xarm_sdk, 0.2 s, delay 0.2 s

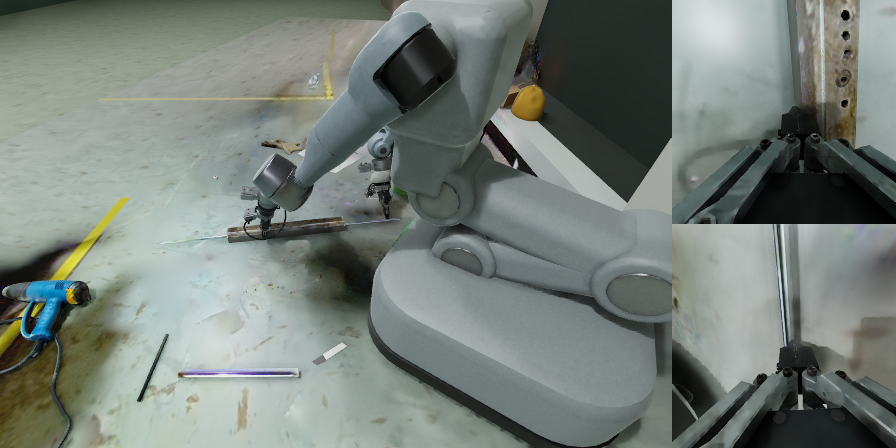R 207 -277 19, -30 19 -93, 62 -71 -34, 0. L 550 79 19, 28 0 -96, 60 -78 17, 0. Camera -209 740 877, 42 -65 -63, -84 -55 0
right.set_servo_cartesian([206.9, -276.6, 18.8, -159.8, 5.5, 43.3])
right.set_gripper_position(0)
left.set_servo_cartesian([549.7, 79.2, 18.7, 169.7, -12.3, 40.0])
left.set_gripper_position(0)

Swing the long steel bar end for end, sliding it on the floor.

right.set_servo_cartesian([191.4, -257.7, 22.2, -160.0, 5.8, 42.4])
left.set_servo_cartesian([558.8, 63.4, 26.4, 168.8, -12.5, 38.9])
